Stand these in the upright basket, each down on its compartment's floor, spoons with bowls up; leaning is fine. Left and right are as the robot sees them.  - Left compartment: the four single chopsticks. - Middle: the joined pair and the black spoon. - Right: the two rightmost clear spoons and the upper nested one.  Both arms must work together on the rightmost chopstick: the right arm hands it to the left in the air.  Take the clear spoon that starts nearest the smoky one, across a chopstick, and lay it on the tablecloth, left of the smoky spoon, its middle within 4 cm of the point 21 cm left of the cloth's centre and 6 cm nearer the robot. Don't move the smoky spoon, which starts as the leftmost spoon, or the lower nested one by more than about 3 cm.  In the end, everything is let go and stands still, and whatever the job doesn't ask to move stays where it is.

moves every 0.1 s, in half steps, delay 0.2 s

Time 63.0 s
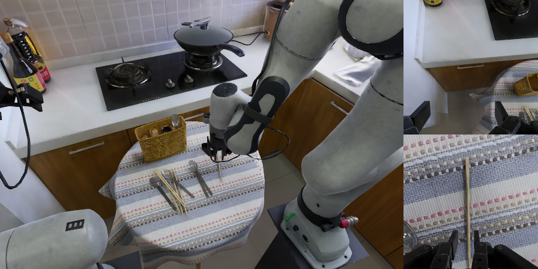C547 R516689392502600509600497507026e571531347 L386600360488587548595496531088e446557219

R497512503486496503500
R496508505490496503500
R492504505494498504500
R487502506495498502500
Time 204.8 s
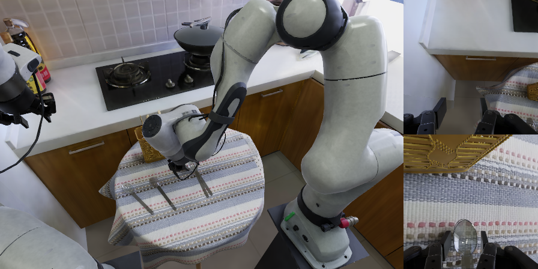C547 R490698389530591528586461534045e553549375 L387612364478591535588503547050e385565223

R500502500499500502460
R500502500499500502460
R501502498500500500460
R504500500500500500467
R504500500500500500467
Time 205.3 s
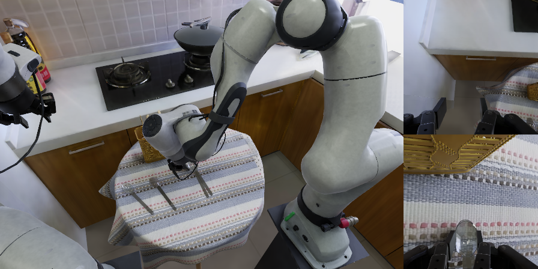C547 R489698389529592528586462534033e553549375 L387612364478591535588503547050e385565223

R504500500500500500467
R504500500
R505500498
R505500498
R505500498
R503492497
R500484496
R500474494
R500464489
R503450486
R508440484
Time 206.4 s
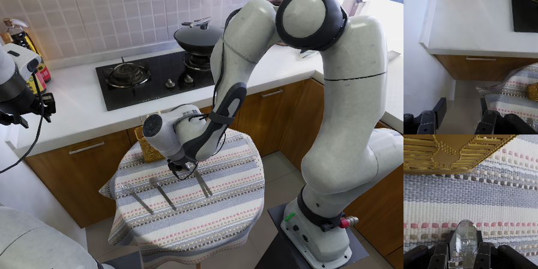C547 R489698389528592528586463535033e553549375 L387612364478591535588503547050e385565223

R515446489
R522456493
R527468497498500493490
R527476497498500493490
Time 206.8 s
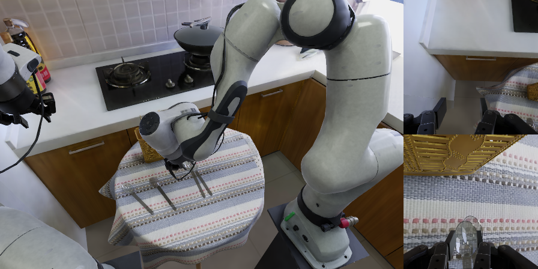C547 R486694387527592529587464534033e554547373 L387612364478591535588503547050e385565223

R522480500498500493490
R518484498498500495490
R514486497498500495490
R514486497498500495490
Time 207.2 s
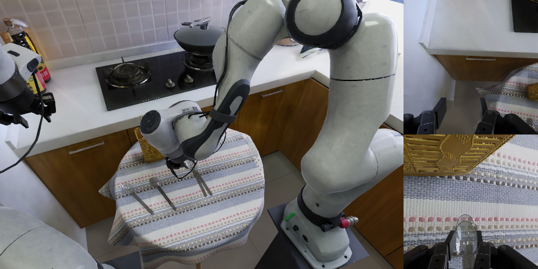C547 R488692387527592529587464534033e555545371 L387612364478591535588503547050e385565223

R514486497498500495490
R514486497498500495490
R514486497498500495490
R512486496498500495490
R511486500
R506490500
R506494500
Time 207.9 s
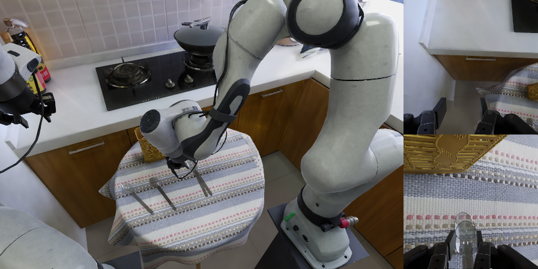C547 R489692387529592528587463533033e556545371 L387612364478591535588503547050e385565223

R504496500
R504496500
R503496499
R503496499
R503496499
R503496499
R503496499
R503496499
R502496501
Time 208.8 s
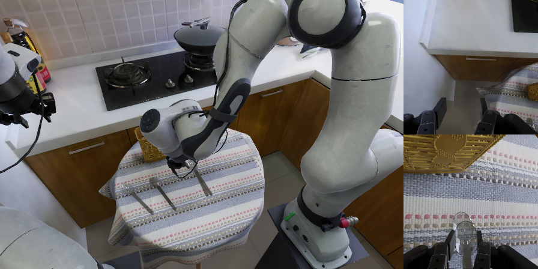C547 R489691386529591528586462534033e556545370 L387612364478591535588503547050e385565223

hold
hold
hold
hold
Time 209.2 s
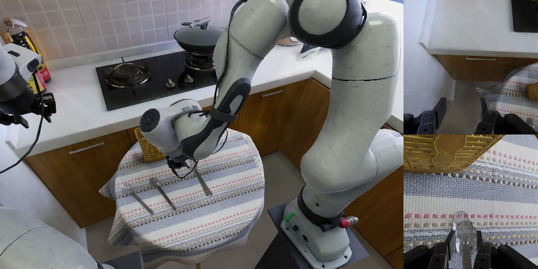C547 R490691387529591528586462534033e556544369 L387612364478591535588503547050e385565223

R498480506507498503490
R494462511516498508490
R488434521529496515490
R485410529541496522490
R483396534550498525490
R484390537553496529490
R482388536555496529490
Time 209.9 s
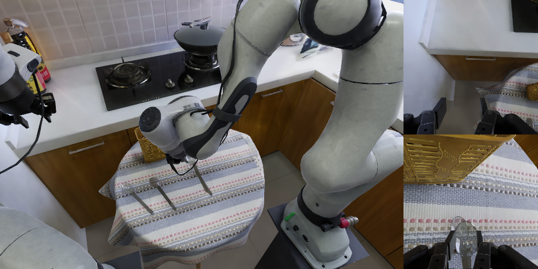C547 R488684388526590535587462532033e558540363 L387612364478591535588503547050e385565222

R478388536555494529490
R474388535554494531490
R469388531553494531490
R468388529552492532490
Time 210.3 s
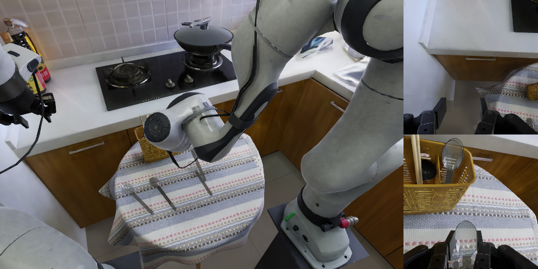C547 R487666394515579560591465523033e565532344 L387612364478591535588503547050e385565222

R466388528550492532490
R467388526550492532490
R467386526550492532490
R467384526552492532490
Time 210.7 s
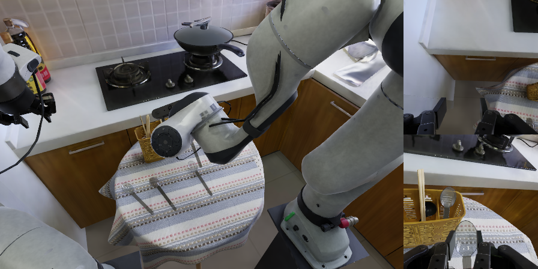C547 R485651399505563578594471517033e569529329 L387612364478591535588503547050e385565222

R466382523552492532490
R464384523550492532490
R462386522550490532490
R456398532548488531490
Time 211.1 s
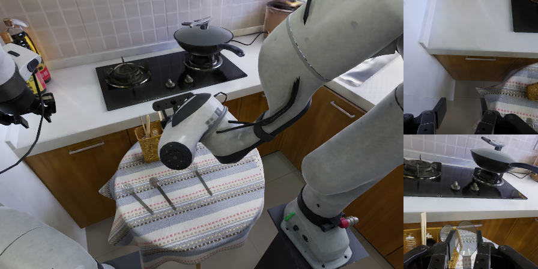C547 R483635405498542591597478512033e573529320 L387612364478591535588503547050e385565222

R451410544547488533490
R450448547534490528490
R451484546519492522490
R447512538506492517490
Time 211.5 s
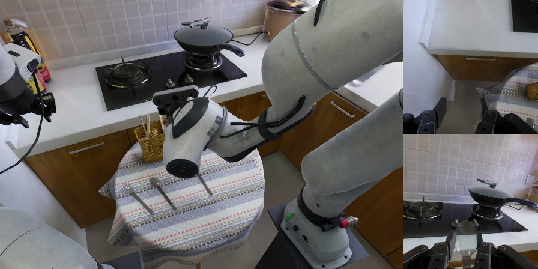C547 R480619410492515599598485510033e573530317 L387612364478591535588503547050e385565222

R445522533501492515490
R443520528499492515490
R446516518497492514490
R447514516496492516490
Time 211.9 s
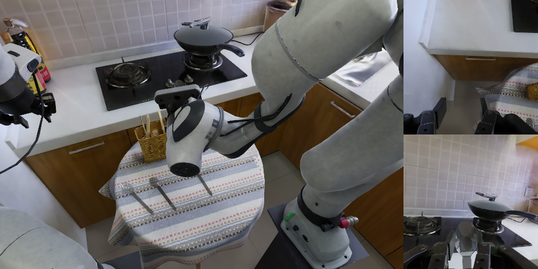C547 R480617416491505599599487509033e570530325 L387612364478591535588503547050e385565222

R447512516498492516490
R449510517499492515490
R450514520499492515490
R453516517497492514490
